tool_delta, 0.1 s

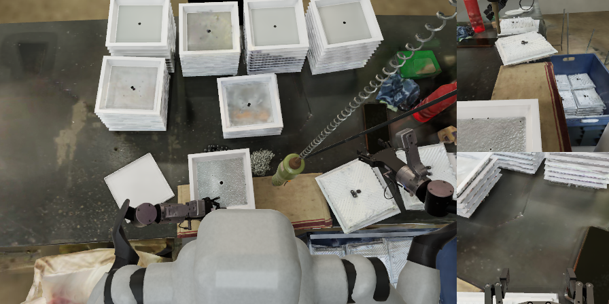R 443 1045 337, -36 59 73, 90 2 43, 71. L -17 1113 150, 86 50 9, 8 4 -100, 11. Camera 1207, 0 96 30, 100 0 0

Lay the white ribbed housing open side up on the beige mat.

L475541496498495498489
